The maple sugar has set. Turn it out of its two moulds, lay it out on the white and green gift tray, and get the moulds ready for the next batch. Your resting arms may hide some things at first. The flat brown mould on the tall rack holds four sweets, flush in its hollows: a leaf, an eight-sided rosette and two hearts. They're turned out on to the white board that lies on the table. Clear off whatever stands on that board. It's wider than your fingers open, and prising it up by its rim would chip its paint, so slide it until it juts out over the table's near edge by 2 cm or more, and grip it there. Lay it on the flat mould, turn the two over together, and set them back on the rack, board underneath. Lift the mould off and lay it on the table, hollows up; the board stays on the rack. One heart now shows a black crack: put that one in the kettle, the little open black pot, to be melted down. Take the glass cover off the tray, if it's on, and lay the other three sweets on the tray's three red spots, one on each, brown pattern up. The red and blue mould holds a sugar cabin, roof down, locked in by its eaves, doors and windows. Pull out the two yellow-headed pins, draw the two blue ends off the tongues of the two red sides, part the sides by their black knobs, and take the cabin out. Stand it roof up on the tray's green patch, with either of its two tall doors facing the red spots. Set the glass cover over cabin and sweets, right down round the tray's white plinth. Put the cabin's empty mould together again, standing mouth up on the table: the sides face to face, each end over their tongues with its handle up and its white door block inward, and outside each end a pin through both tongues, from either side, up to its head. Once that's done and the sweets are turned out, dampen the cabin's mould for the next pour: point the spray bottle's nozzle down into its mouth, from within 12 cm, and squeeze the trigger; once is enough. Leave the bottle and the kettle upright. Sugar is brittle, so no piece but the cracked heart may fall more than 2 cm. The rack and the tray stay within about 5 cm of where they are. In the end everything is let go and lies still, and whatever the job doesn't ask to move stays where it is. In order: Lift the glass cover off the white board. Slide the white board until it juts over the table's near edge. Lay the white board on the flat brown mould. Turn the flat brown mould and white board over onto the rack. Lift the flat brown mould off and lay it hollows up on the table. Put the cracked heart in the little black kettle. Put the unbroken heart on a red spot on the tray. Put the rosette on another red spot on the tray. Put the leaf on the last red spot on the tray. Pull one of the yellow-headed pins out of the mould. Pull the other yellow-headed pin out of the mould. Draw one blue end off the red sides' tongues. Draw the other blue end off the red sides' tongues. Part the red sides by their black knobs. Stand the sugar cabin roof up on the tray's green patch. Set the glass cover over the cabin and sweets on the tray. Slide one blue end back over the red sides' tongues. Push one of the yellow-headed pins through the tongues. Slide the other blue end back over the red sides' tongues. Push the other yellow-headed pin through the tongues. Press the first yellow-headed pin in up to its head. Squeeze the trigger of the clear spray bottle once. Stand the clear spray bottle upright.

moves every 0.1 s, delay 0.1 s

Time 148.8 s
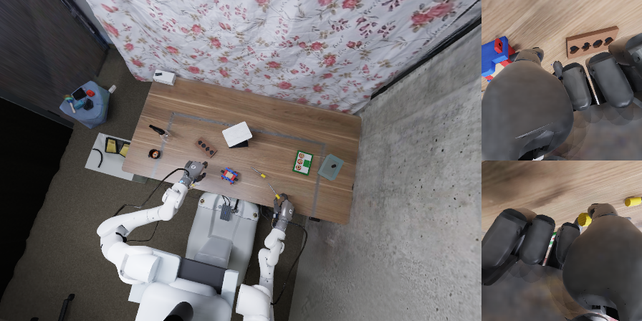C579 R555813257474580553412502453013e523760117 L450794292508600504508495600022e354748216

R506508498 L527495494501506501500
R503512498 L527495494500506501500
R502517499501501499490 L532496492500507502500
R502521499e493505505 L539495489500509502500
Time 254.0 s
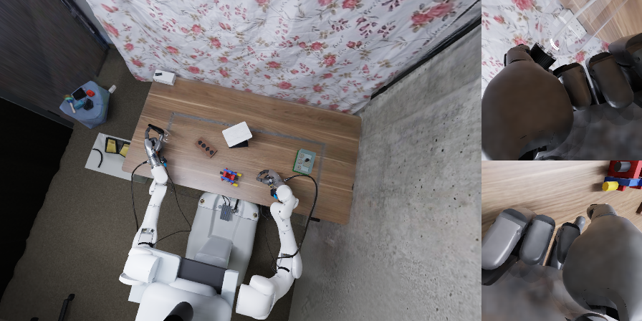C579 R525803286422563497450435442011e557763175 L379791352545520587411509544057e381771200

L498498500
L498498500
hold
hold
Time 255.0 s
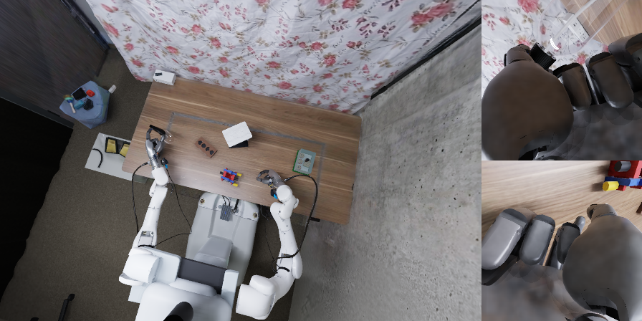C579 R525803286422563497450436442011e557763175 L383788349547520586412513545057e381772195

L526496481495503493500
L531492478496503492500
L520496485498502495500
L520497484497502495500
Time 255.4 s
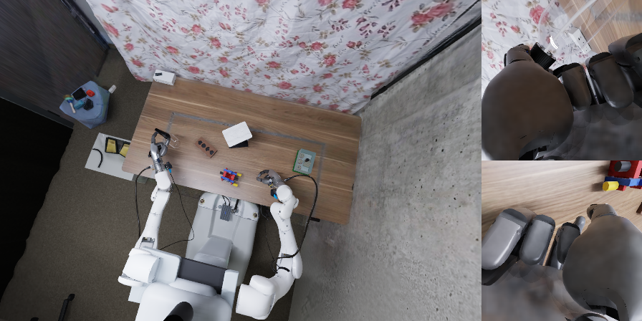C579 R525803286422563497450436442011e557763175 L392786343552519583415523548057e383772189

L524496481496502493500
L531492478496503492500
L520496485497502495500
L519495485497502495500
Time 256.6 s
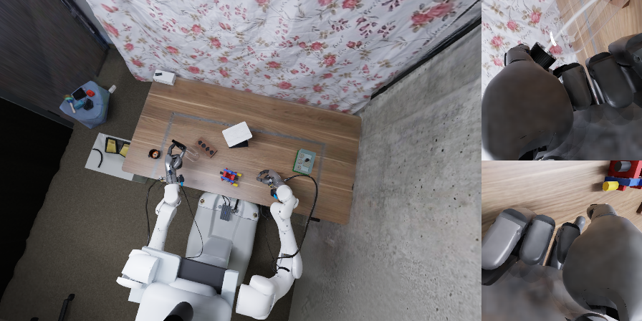C579 R525803286422563497450436442011e557763175 L420778323565515575430550551057e390772174

L524497482497502493500
L532496477496503491500
L520498485497502495500
L519499486497502495500
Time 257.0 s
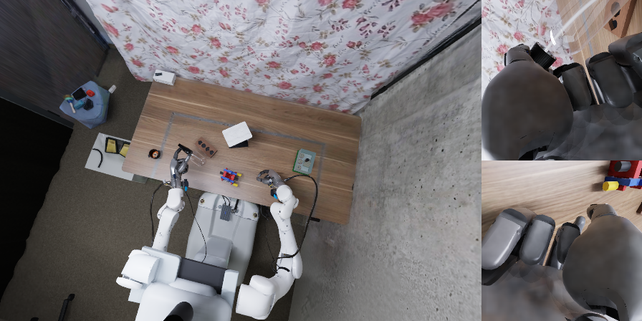C579 R525803286422563497450436442011e557763175 L429777316568513572436558551057e393772170

L524499482496502493500
L532499477495503491500
L520499485497502495500
L520501486497502495500
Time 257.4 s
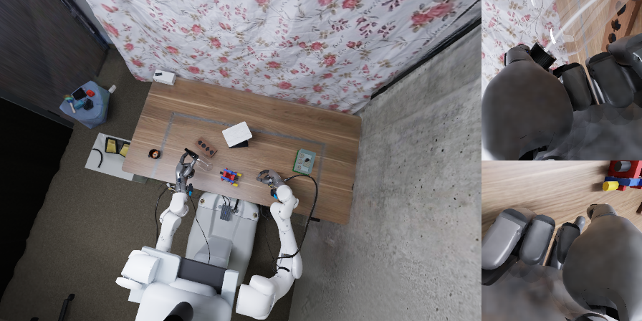C579 R525803286422563497450436442011e557763175 L438776310572510569443565550057e397771166

L525501482496502493500
L532502477495503491500
L520501485497502494500e503497492
L519503485497502495500e502497492
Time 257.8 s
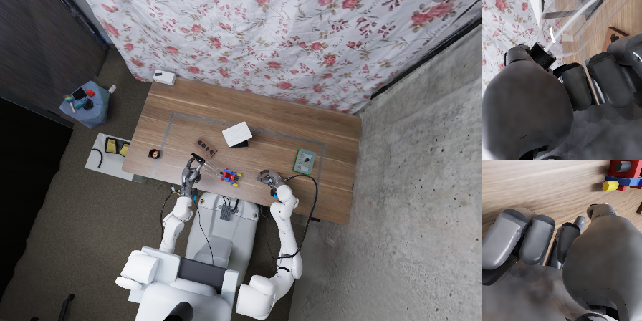C579 R525803286422563497450436442011e557763175 L447776303575507566451572548057e400769162

L524503482497502494500
L532504477495503492500
L500500500500500500500
L500500500500500500500
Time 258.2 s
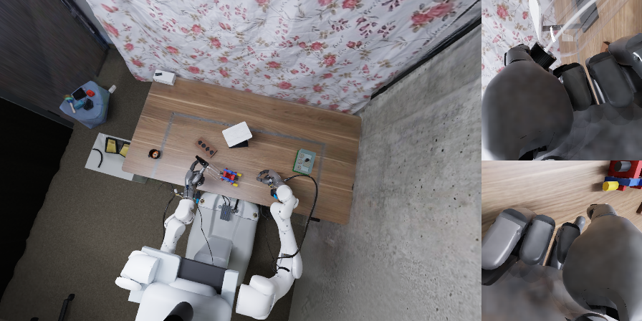C579 R525803286422563497450436442011e557763175 L451777300576506564454575548057e399769160

hold
hold
hold
hold
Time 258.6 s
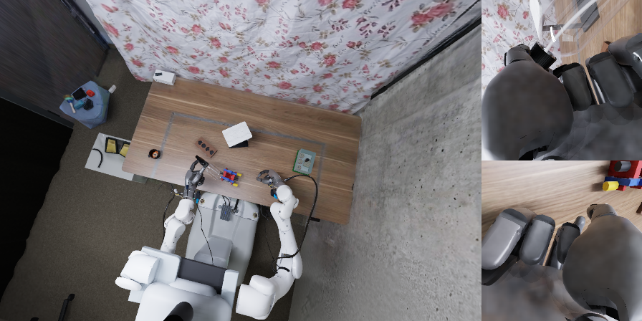C579 R525803286422563497450436442011e557763175 L451777300576506564454575548057e399769160

L504502494498507499500
L507503489496514498500
L504502487496517499500
L502502488496517499500
L502501489496517499500
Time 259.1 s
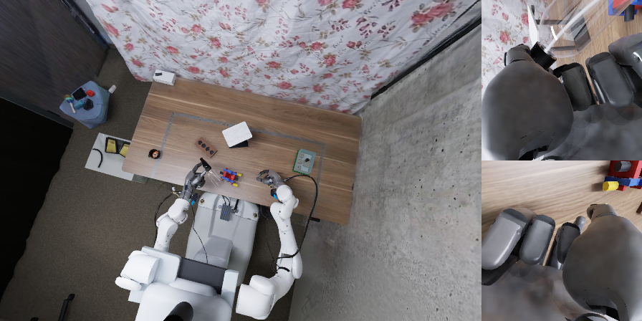C579 R525803286422563497450436442011e557763175 L455779295588506547467580551057e393769162

L503500490497517499500
L503500491497517499500
L504502490496517499500
L504502491496517499500
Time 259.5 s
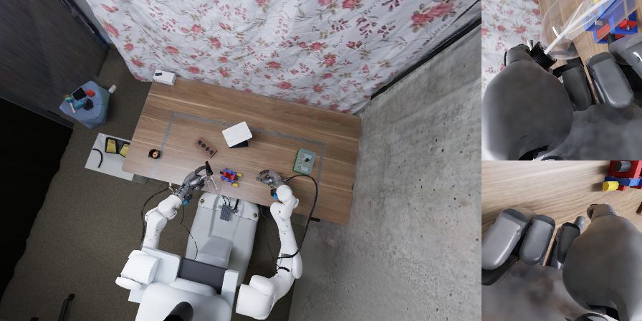C579 R525803286422563497450436442011e557763175 L458780288597505522484584552057e383769169

L504502491497517498500
L504502491497517498500e463489532
L505504490496518499500e463486535
L504504491497518500500
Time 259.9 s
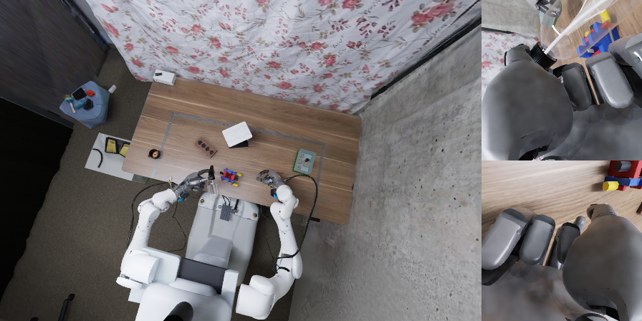C579 R525803286422563497450436442011e557763175 L461781282600500497501588548057e371766180

L505504491497518499500
L507504490496518498500
L507504490496518499500
L508507490495517500500e482480543
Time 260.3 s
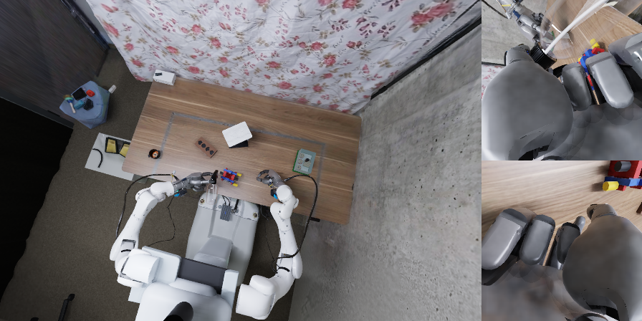C579 R525803286422563497450436442011e557763175 L464782277596496471516590540057e362761194

L508509491495516501500e487481542
L504508495497511502500
L502507499498506503500
L503507499498504503500
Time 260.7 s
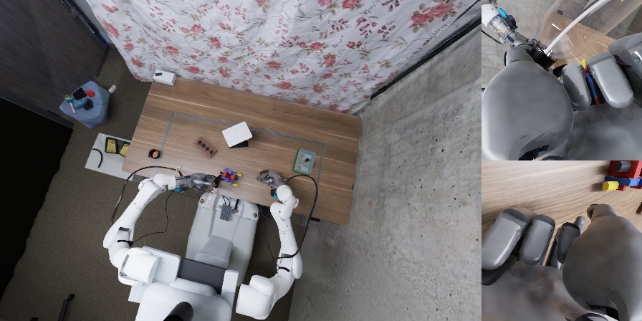C579 R525803286422563497450436442011e557763175 L466785272589494454522593530057e357755207

L503508498498504503500
L503507498498504502500
L503506499498503502500
L502506499498503502500
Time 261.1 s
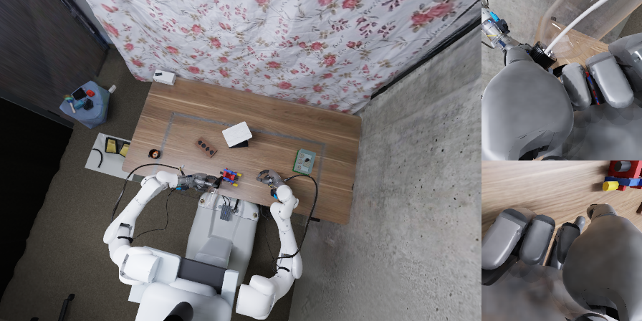C579 R525803286422563497450436442011e557763175 L467789271586496450520594526057e358754212

L502505498498503502500e499493513
L502505499499503502500e498493512
L501503501
L501500502
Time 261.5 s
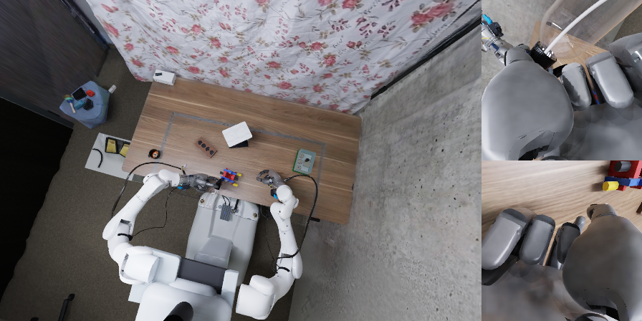C579 R525803286422563497450436442011e557763175 L468791270584496447518596523057e357752215

hold
hold
hold
L501500504
L501500506
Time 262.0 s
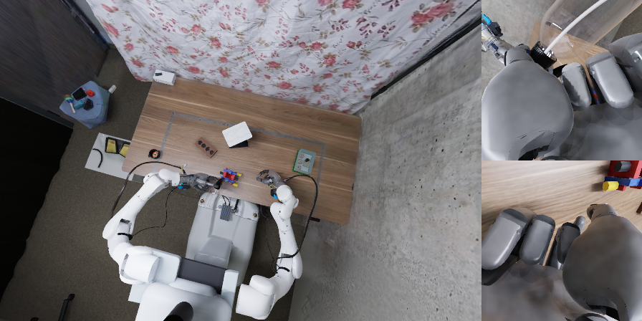C579 R525803286422563497450436442011e557763175 L468791271584497446518596523057e358752216

L502499508
L502499507
L502499504500500500460
L502499501500500500460
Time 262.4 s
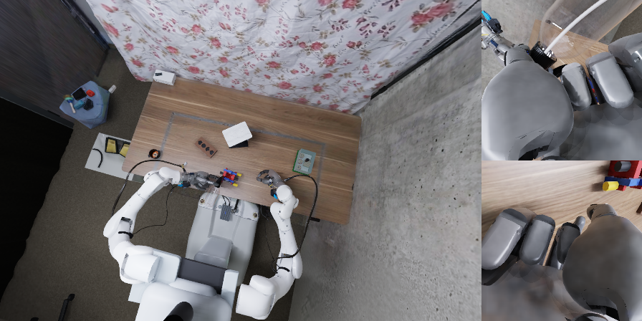C579 R525803286422563497450436442011e557763175 L468791273584497446518596523053e358752218

L502499500500500499460
L501499500500500499460
L501500500500500500460
hold
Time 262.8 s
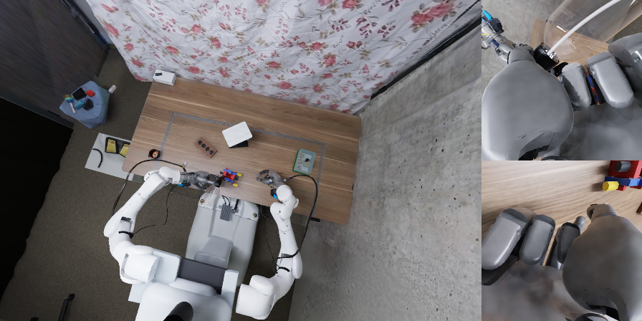C579 R525803286422563497450436442011e557763175 L469791273584497446518595523049e359752218

hold
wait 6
L497491502501498500490
L494482505502497501490
L484484514506492502490
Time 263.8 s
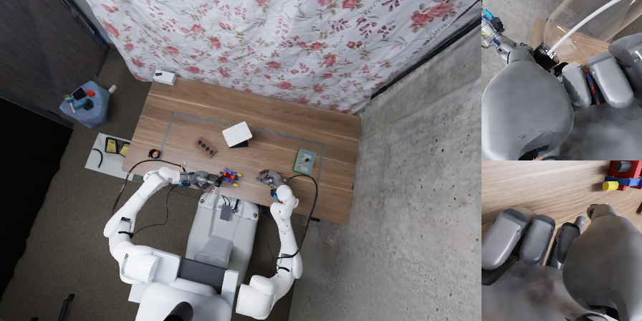C579 R525803286422563497450436442011e557763175 L468788274585498447518595524049e358752217

L475492521509488503490
L471499521510486504490e483492473
L471501519509486504490e484492472
L478503511506492504490
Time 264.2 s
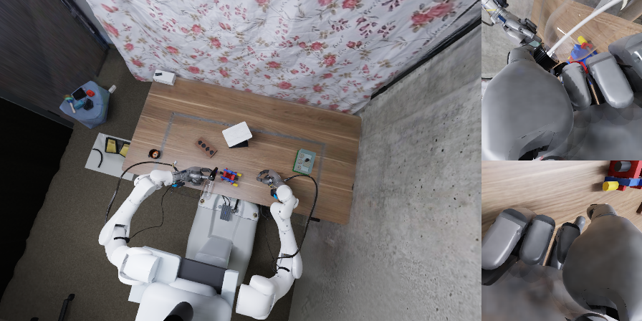C579 R525803286422563497450436442011e557763175 L460784283593507463508592539049e354751210

L479503511506492504490
L475500518508488504490
L481500513506491502490
L481501512506491502490
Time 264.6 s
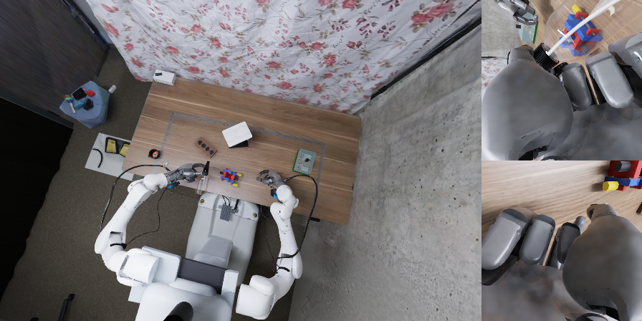C579 R525803286422563497450436442011e557763175 L451784290596516477497587549049e352750202

L476501518509488503490
L481501514506491503490
L482501511505491502490
L476499518509488503490
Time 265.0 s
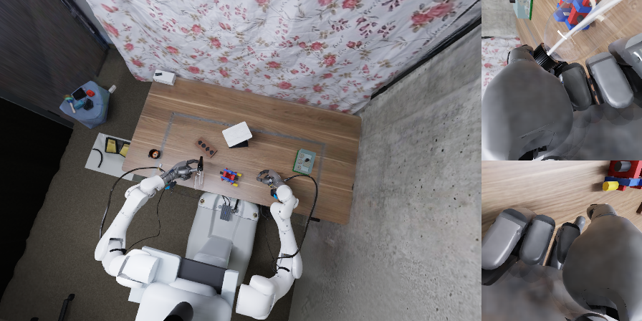C579 R525803286422563497450436442011e557763175 L443784297597521492487581557049e352751195

L481500514507491503490
L482502511506491502490
L476500518509489503490
L481501514506491502490
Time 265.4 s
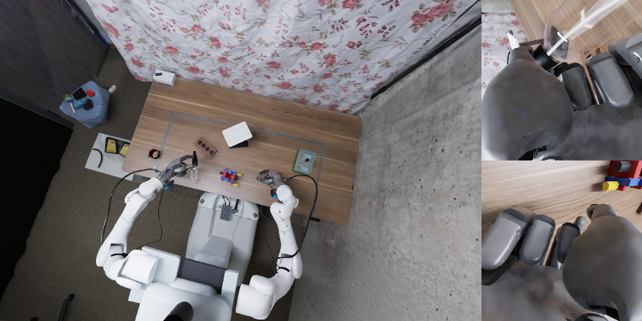C579 R525803286422563497450436442011e557763175 L435783304596526509475573564049e353753188

L482501513506491502490
L477500519509488504490
L483502513506491502490
L484502511505492502490
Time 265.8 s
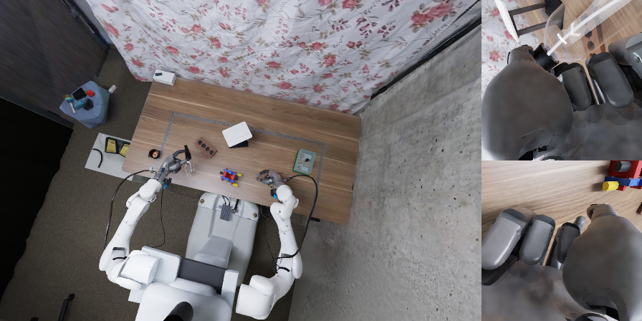C579 R525803286422563497450436442011e557763175 L426783312592528526462564567049e356755184

L477501519508489503490
L482501514506491502490
L484503513506491502490
L477501519509488504490
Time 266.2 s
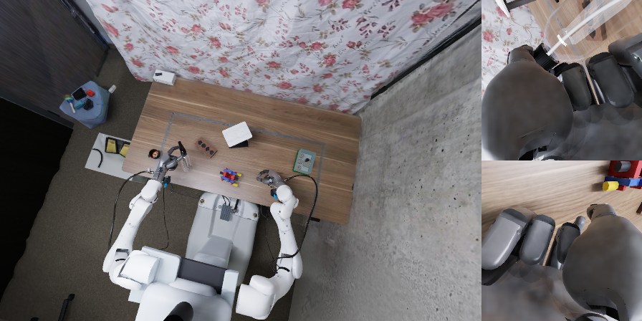C579 R525803286422563497450436442011e557763175 L419782318587528541451555567049e359758181

L483502514506491502490
L484501515506492501490
L477499521509489503490
L482500516507491503490
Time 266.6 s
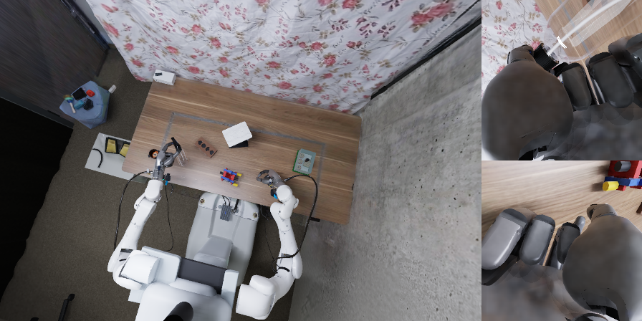C579 R525803286422563497450436442011e557763175 L410782325579527556439545565049e362761180

L485501516507491502490
L478499521509489503490
L483501516506492502490
L483500517507491502490
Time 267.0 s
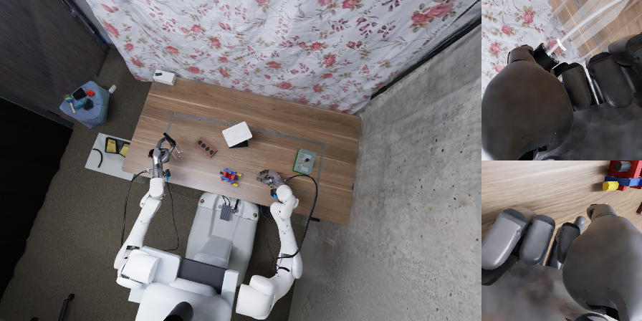C579 R525803286422563497450436442011e557763175 L402782332569523569428535560049e367764182

L478499522510488503490
L484501516507491502490
L484500517507491502490
L477498522509489503490
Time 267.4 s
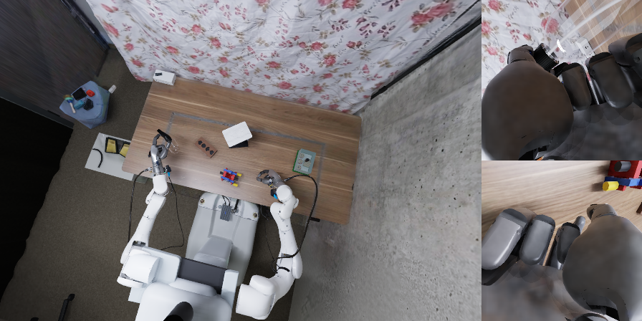C579 R525803286422563497450436442011e557763175 L395782339558517580419526553049e373768187

L483500518507492502490
L483500519507491502490
L477499523509488503490
L484500518507491502490
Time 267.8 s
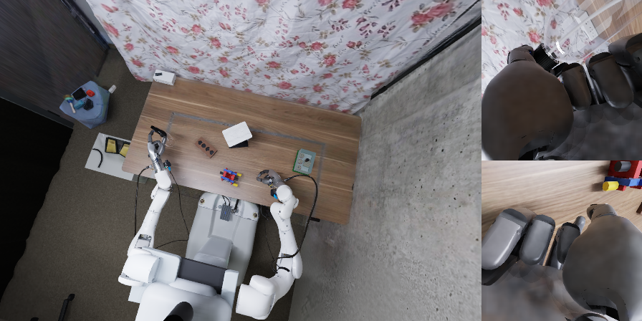C579 R525803286422563497450436442011e557763175 L386781346545510589411516543049e378771194

L488506516506493502490
L484512517507492503490
L488526513504494501490
L496533507e524503520
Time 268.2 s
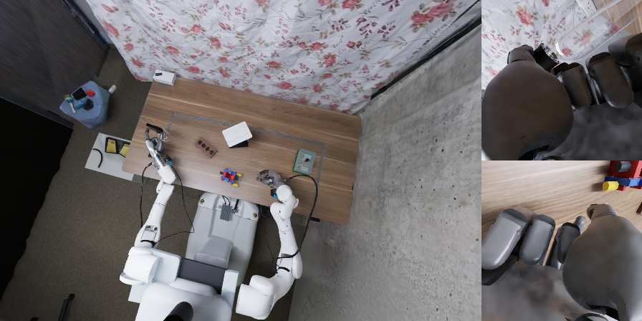C579 R525803286422563497450436442011e557763175 L380785352534503594406509534049e385772204

L500524503e519503510
L498518501
L498514501
L499510501500500500540
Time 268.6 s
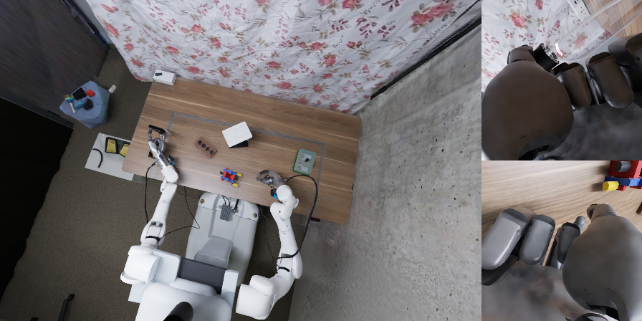C579 R525803286422563497450436442011e557763175 L379794353533502594406510533049e391773208

L500504501500500500540
L500502500500500500532
L500501500500500500506
hold
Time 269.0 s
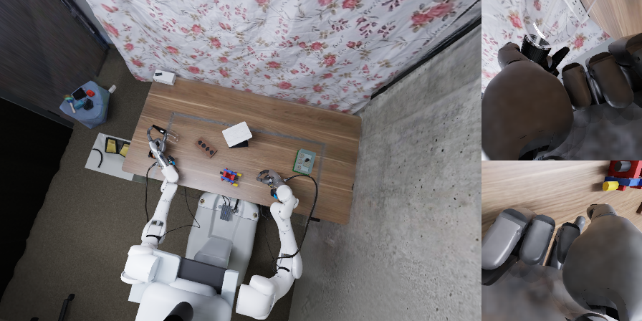C579 R525803286422563497450436442011e557763175 L379795353533502594406510533083e391773210

hold
hold
L495498489
L490496481
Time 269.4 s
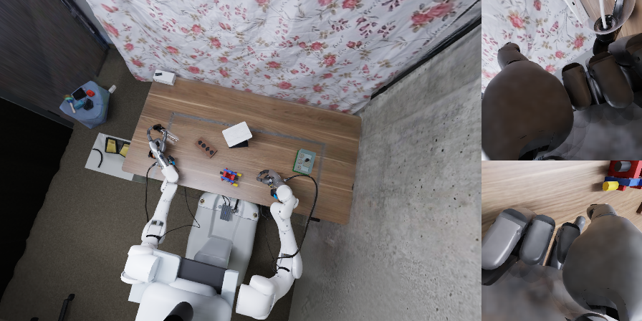C579 R525803286422563497450436442011e557763175 L379795353533502594406510533083e391773209

L488499479
L489501482e500503478
L491499485e503503481
L491500486
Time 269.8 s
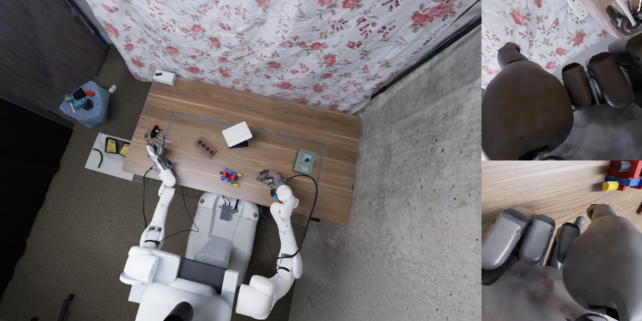C579 R525803286422563497450436442011e557763175 L376793347534502594406509534083e389774202

L493501488
L494501490
L494500491
L495500492
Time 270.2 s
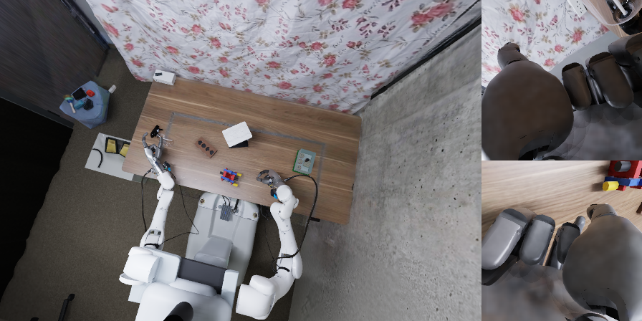C579 R525803286422563497450436442011e557763175 L374793343533502594406510533083e389774197

L495500492
L495500493
L496501496e504501495
L497501498e505501497
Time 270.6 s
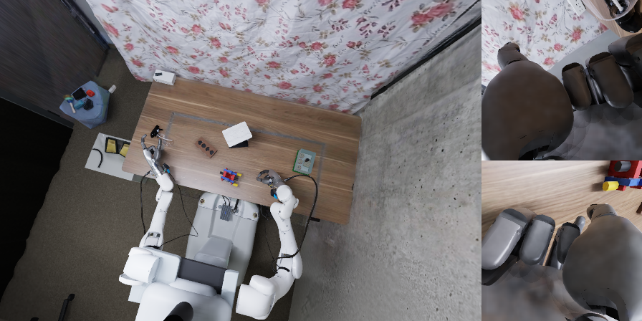C579 R525803286422563497450436442011e557763175 L373792340533502594406509533083e389774195

L498501499
hold
hold
hold
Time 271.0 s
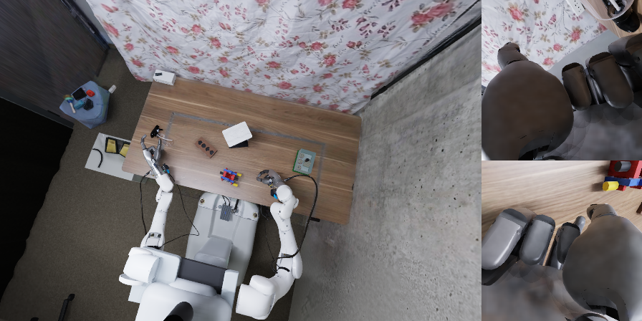C579 R525803286422563497450436442011e557763175 L373793340533502594406510533083e389774194

L499500501498504507500
L499502502496509513500
L496503501495511516500
L494504500495511517500
L495504500495511517500
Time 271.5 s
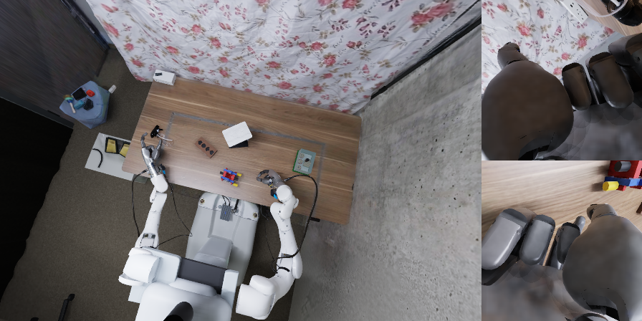C579 R525803286422563497450436442011e557763175 L373793341543513589410496544083e382772194

L495504500495510517500
L496503500496511517500
L496503500496511517500
L495503501495511517500
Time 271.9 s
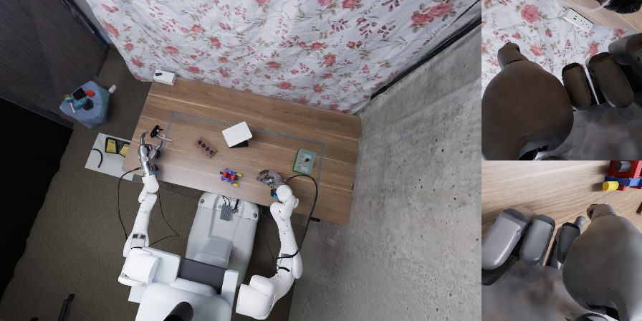C579 R525803286422563497450436442011e557763175 L373794342552529581421480558083e372767195

L495502501495511517500
L495502501496511517500
L495503502496510517500
L496503502495510517500
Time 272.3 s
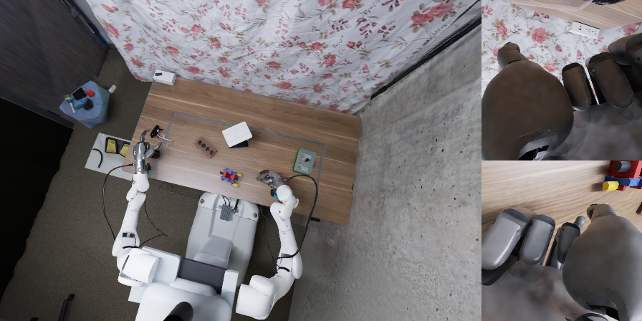C579 R525803286422563497450436442011e557763175 L372795342555546570437468570083e363761197

L498502501495511517500
L497502501495512517500
L497503502495511517500
L497501503496511517500
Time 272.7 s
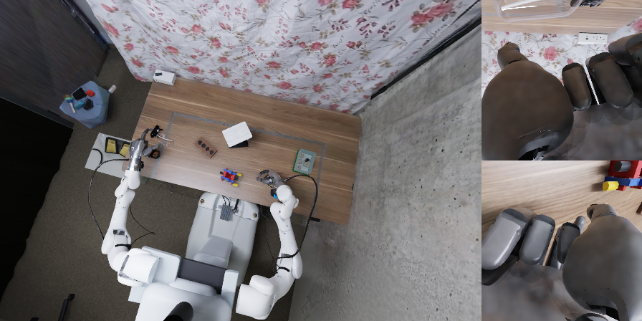C579 R525803286422563497450436442011e557763175 L372797342552563558457461581083e355754202

L498500503496511516500
L497500504496511516500
L497499504496511517500
L497499505496511517500
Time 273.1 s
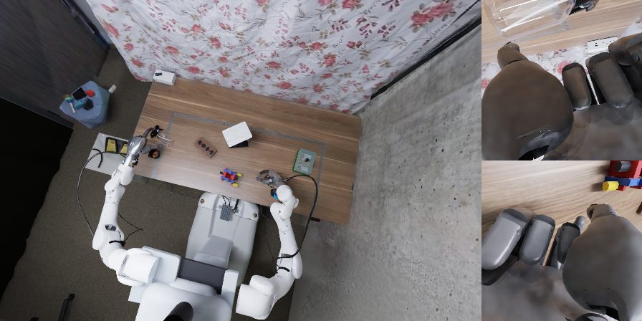C579 R525803286422563497450436442011e557763175 L371799343544577546480459589083e350746208

L497498505496511516500
L498498505496511516500
L497497505497511517500
L498497505497511516500
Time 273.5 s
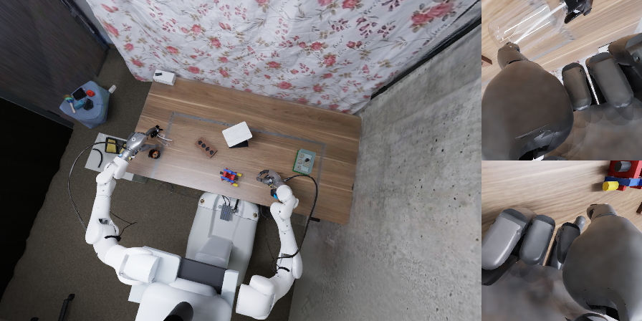C579 R525803286422563497450436442011e557763175 L371800344531589534503463593083e348739216

L498497506496511516500
L498498507496511516500
L498497508497511516500
L499500509499507511500
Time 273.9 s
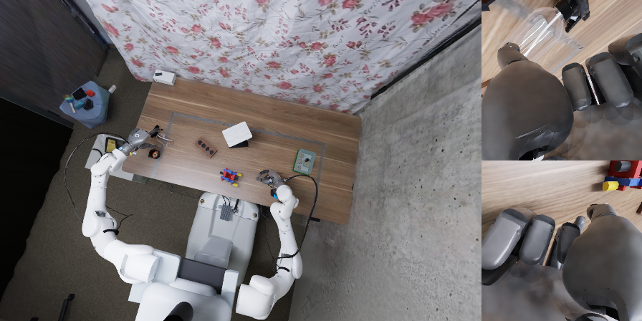C579 R525803286422563497450436442011e557763175 L370802344514596524526473593083e348733224

L500501509500503505500
L501505506500502502500
L502507504500502502500
L502506504500501502500
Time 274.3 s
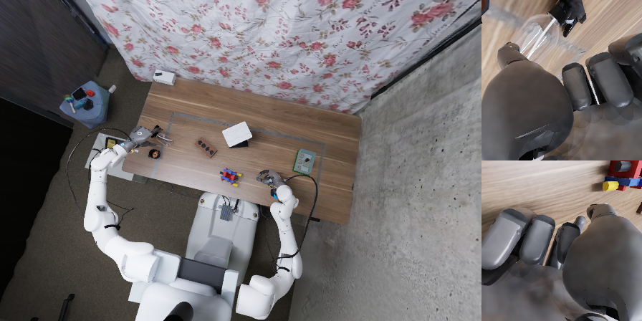C579 R525803286422563497450436442011e557763175 L370804346507597522534477591083e350732229

L502506503499501501500
L501507502499502501500
L501505503500502501500
L502501503
